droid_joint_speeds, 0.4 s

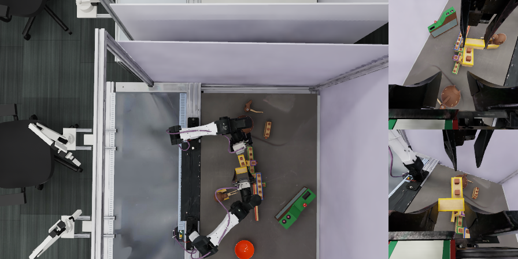R joints 42 101 79 -1 -57 -32, 270 110 232, -20 96 -21, 95 24 19, 63. L joints 11 67 71 -57 59 64, 282 231 272, 46 -78 -42, -89 -41 -22, 67. Camera 56 289 2009, -3 2 -100, 100 1 -3

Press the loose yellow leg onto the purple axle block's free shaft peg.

[0.00, 0.00, 0.02, -0.03, 0.00, 0.00, 0.76, -0.01, -0.05, -0.11, 0.01, 0.13, 0.14, 0.24]
